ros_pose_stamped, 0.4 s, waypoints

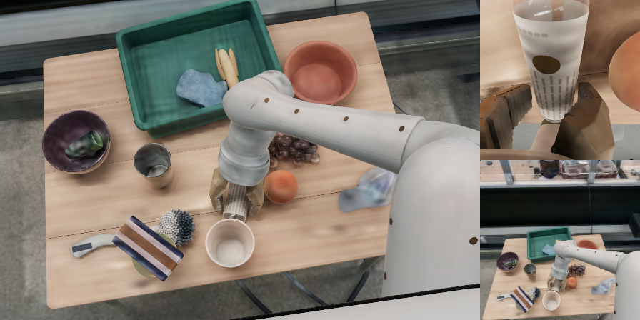R 456 -23 27, -37 27 -89, -32 -94 -15, 86. Camera 154 18 1082, 36 -5 -93, -14 -99 0
pose: {position: {x: 0.4558, y: -0.0227, z: 0.0273}, orientation: {x: -0.962, y: 0.140, z: 0.206, w: 0.110}}
gripper: {position: 0.0857}

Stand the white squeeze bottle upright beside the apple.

pose: {position: {x: 0.4564, y: -0.0214, z: 0.0139}, orientation: {x: -0.962, y: 0.140, z: 0.206, w: 0.110}}
gripper: {position: 0.0455}
